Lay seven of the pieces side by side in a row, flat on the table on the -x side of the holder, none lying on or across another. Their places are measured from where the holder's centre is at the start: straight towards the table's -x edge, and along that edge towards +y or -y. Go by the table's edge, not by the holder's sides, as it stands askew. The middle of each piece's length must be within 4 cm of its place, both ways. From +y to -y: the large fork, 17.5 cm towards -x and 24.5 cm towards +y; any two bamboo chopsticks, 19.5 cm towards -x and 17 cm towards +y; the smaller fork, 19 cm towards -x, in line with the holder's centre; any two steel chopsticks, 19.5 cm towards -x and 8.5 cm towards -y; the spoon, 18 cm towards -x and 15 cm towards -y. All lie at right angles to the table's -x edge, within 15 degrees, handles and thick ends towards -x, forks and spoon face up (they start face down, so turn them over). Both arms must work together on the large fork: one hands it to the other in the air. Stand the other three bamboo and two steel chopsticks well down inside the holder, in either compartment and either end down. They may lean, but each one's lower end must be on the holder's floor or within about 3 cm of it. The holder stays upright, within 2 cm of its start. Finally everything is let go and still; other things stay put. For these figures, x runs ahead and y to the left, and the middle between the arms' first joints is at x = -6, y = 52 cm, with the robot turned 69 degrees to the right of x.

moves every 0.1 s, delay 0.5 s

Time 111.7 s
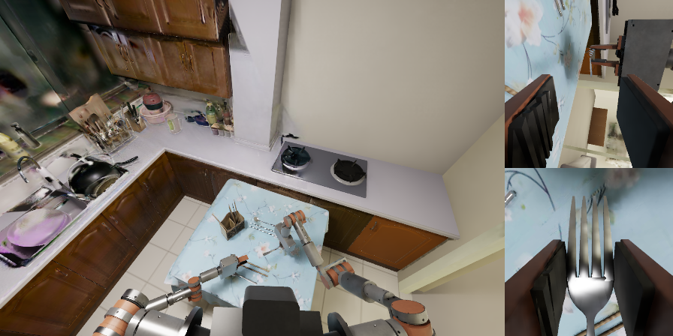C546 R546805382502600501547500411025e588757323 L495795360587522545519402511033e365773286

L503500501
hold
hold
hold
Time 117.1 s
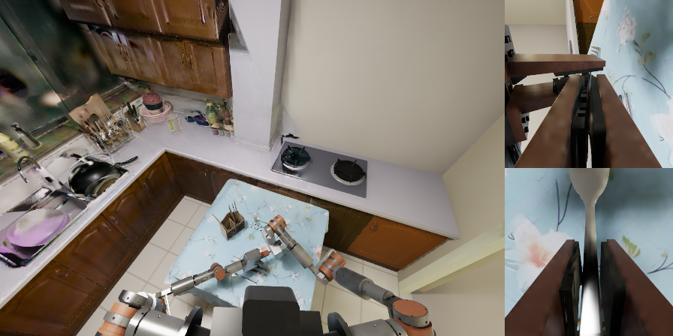C546 R531804374515599507546499411011e581751325 L523800370587520545482598491002e389776306

Le502502495
L500500500499500500515e502502495
L500500500499500500515e502502495
L500500500500500500506
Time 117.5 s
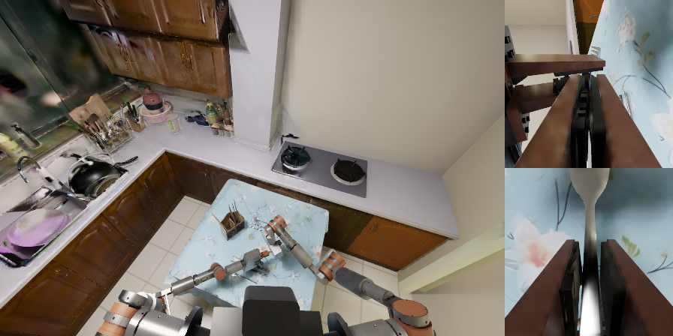C546 R531804374515599507546499411011e581751325 L523800370587520545482598491002e389776306

hold
hold
hold
L491498495
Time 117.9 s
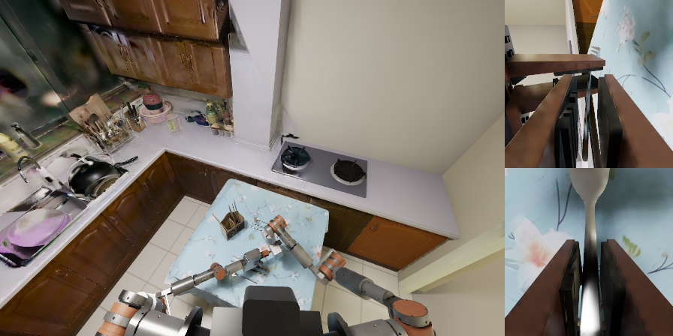C546 R531804374515599507546500411011e581751325 L523800371587521545481598491013e389776306

L482495490
L471494485
L464492481
R498501502501494500491e507497508 L454492481
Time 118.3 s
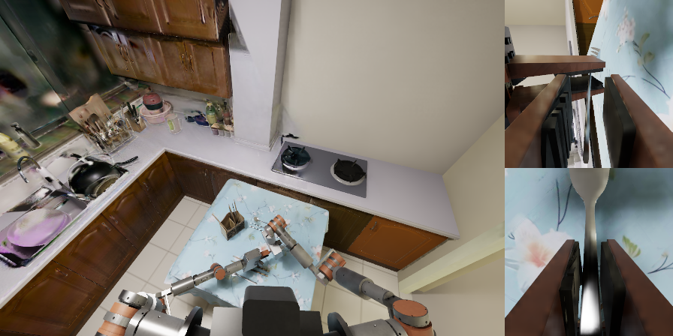C546 R531804374515599507546500411011e581751325 L523800370587521545481598491017e389776305

R496502505502487500491e510496510 L447492484
R496503509502479499491 L444494490
R494504510503473500491 L444495494
R491504513504467500491 L447496496e443454527
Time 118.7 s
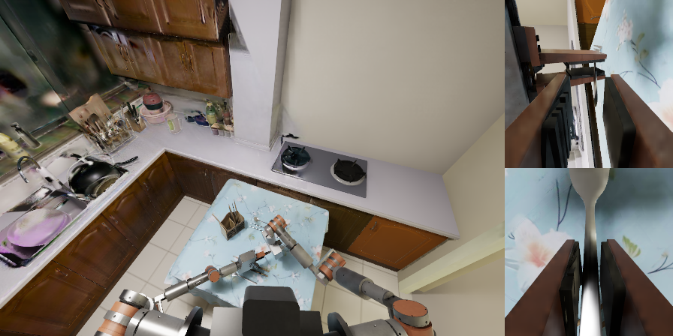C546 R531804374515599507546500411011e581751325 L514797366587520545482598490017e381775299

R490505515504462500491 L452497497e454455522
R490506516504460500491 L459497498
R491507516504460500491 L463499498
R491506516504460500491 L469499499
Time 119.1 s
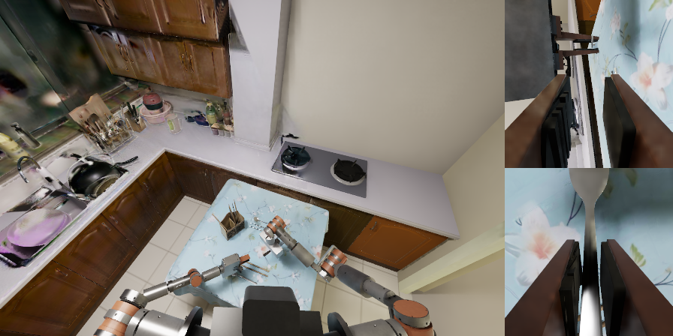C546 R530805377513598513566502425011e585750328 L492793361587520545482598490017e359766299

R491506516504460500491 L474499500
R491505516504461500491 L481498500
R491505515504461500491 L485499499
R491505515504464500491 L492500500e495497494
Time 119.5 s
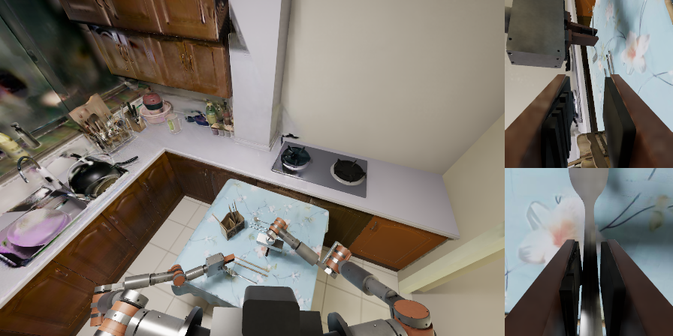C546 R525807383501597523597505475011e592749332 L473791361587521545482598490017e340749309

R492505514504467500491 L497501500e499503492
R492505512503469500491e499494505
R493504511502472500491e495494504
R493508509502476501491
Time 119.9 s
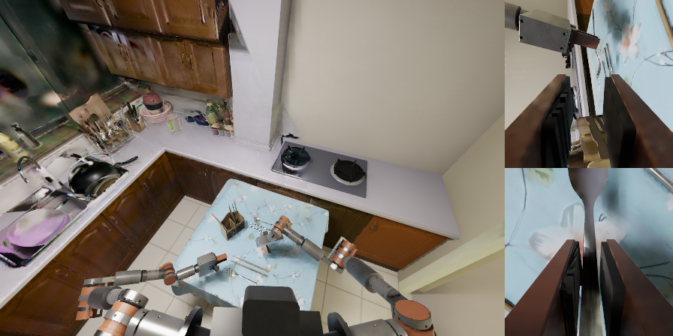C546 R520810390485596524593505536011e599747336 L463790362587521545482598490017e333739313

R493512509502477501491
R496520506501485500491
R497523503501493500491
R499522500500497500491
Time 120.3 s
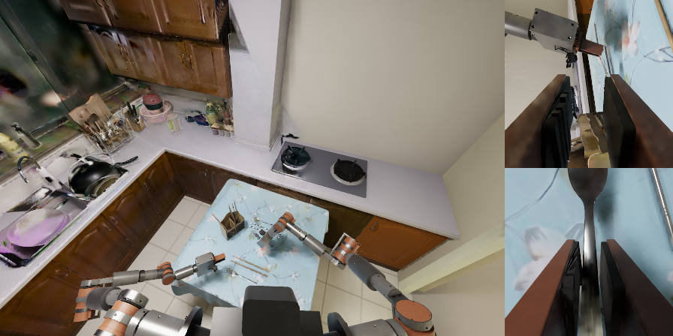C546 R517812395474595519563502577011e600743339 L461790361587521545482598491017e332738311

R500519499
R500515499 Le500503495
R500511499 Le500504495
R499506499
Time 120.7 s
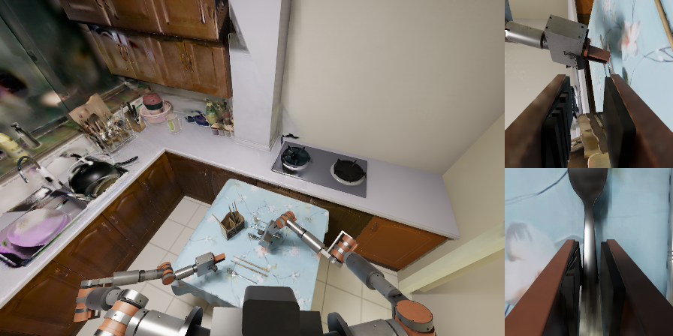C546 R515818399469594514539500592011e597741340 L461790361587521545482598491017e332738311

R499502499
R500500499500500500514
R501500500500500500510
hold
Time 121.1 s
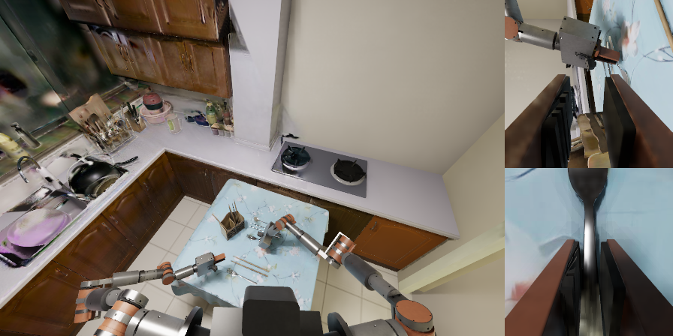C546 R514825400469594513538500593011e594742339 L461790362587521545481598491017e332739310

hold
hold
hold
hold
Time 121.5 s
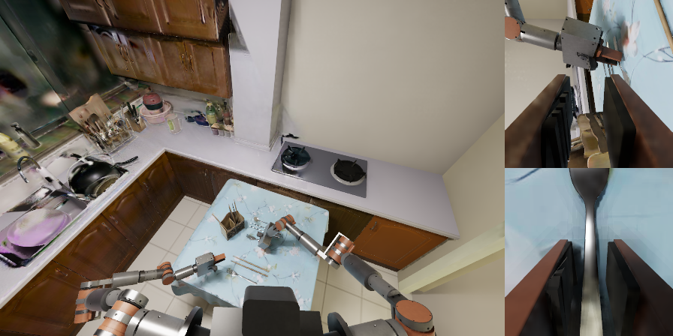C546 R514826399468594513538500592020e594742339 L461790362587521545481598491017e332739310

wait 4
R500490500
R500480500
R507468498501500500506
R514461496501500500506
R533468492500500500506
R549475486
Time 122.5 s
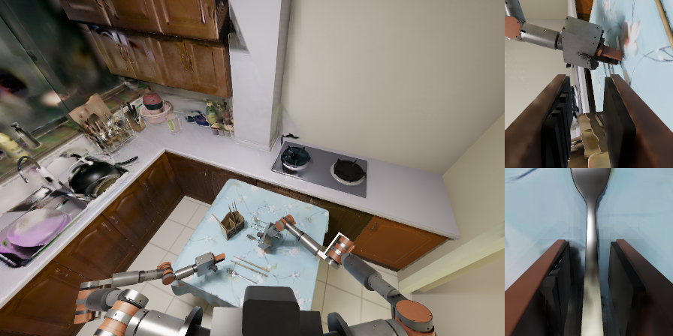C546 R514825399468594513538500592021e594742339 L461790362587521545481598491017e332739310

R559482485501500499505
R560487482e561512490
R560488482500500500505e558509486
R559488482
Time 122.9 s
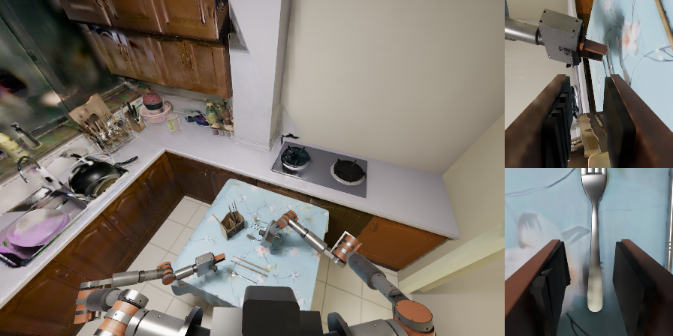C546 R518812397468594513538500592027e604742340 L461790362587521545481598491017e332739310

R556489484500501499505
R552489485
R545490487
R540492488
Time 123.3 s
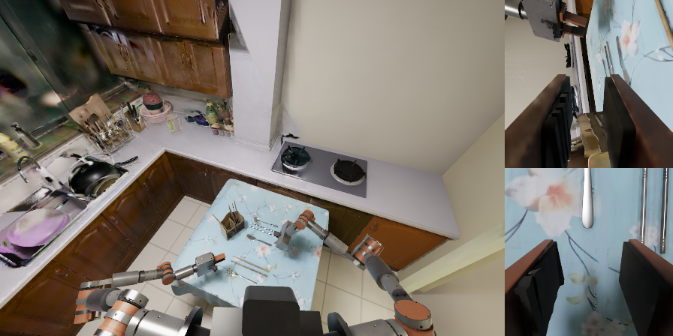C546 R541804389469594513537499593035e628745338 L461790362587521545481598491017e332739310

R533493490
R528494492e525497487
R521496494e518499489
R516498495
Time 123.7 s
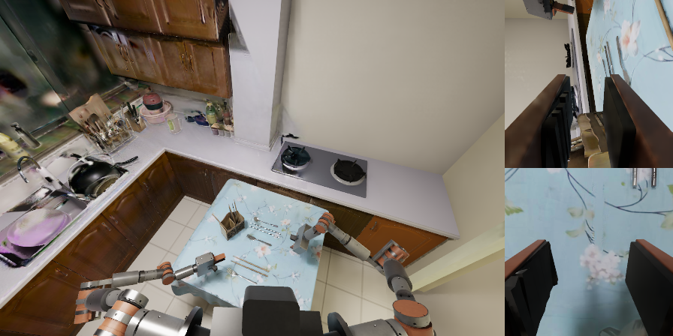C546 R562798381469594513538500592041e650744332 L461790362587521545481598491017e332739310

R508499497
R502499499
hold
hold
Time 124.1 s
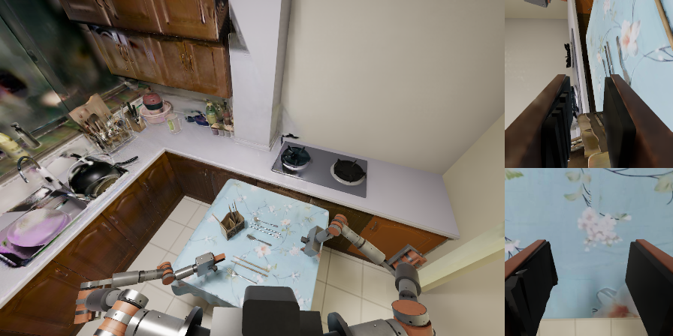C546 R575795377469594513539500592041e662742328 L461790362587521545481598491017e332739310

hold
hold
hold
hold
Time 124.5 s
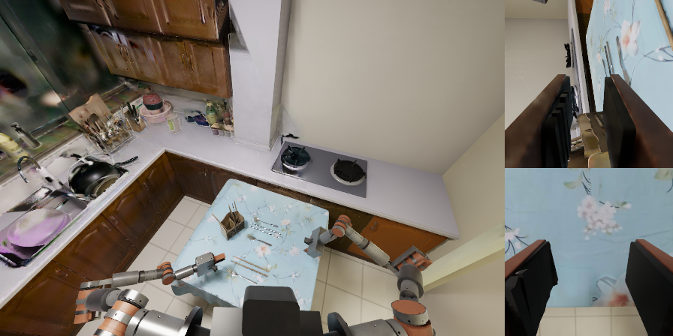C546 R578795375469594513539500592041e665741326 L461790362587521545481598491017e332739310

hold
hold
hold
hold
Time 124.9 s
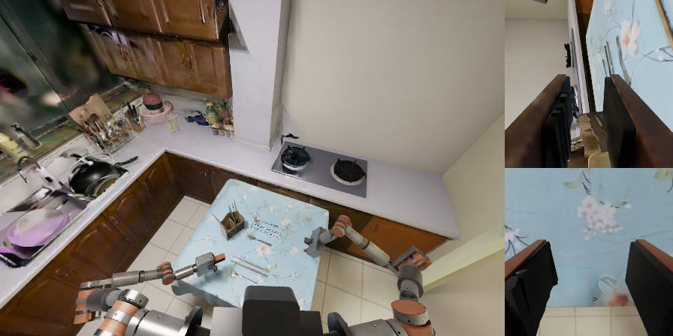C546 R578795375469594513539500592041e665741326 L461790362587521545481598491017e332739310

hold
hold
hold
hold
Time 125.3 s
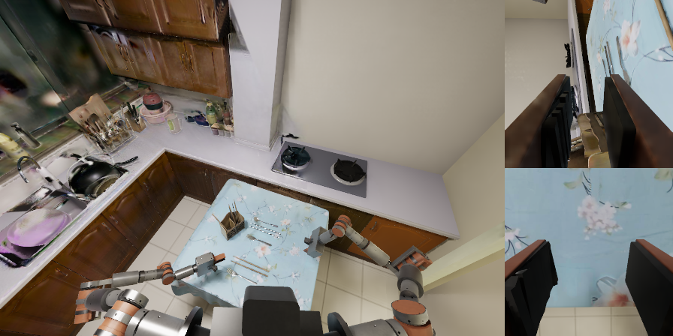C546 R578795375469594513539500592041e665741326 L461790362587521545481598491017e332739310

done
